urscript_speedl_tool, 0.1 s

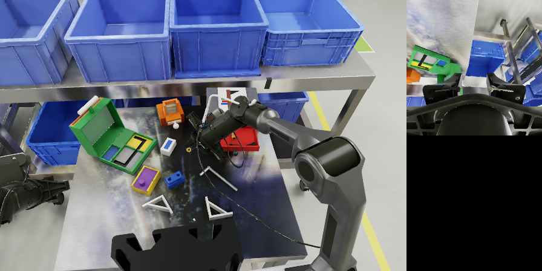R -32 638 505, -63 77 8, -60 -55 58, 13. L -389 577 332, -17 76 62, -97 -1 -26, 43. Camera 739, 0 76 66, 100 0 0

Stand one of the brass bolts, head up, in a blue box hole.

speedl(in_tool([0.099, -0.049, 0.081, 0.40, 0.25, 1.12]), a=5) # right
rq_move(255) # right
speedl(in_tool([0.000, 0.000, 0.000, 0.00, 0.00, 0.00]), a=5) # left
rq_move(122) # left
